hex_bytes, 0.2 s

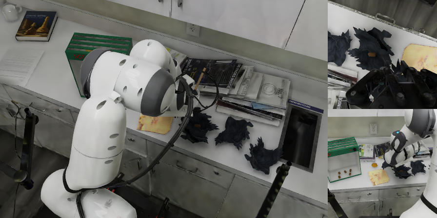R 66 1075 767, 17 98 8, -98 16 10, 31. Camera 1227, 0 80 60, 100 0 0

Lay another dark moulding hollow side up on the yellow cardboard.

7A69869257E382C5E3FEB
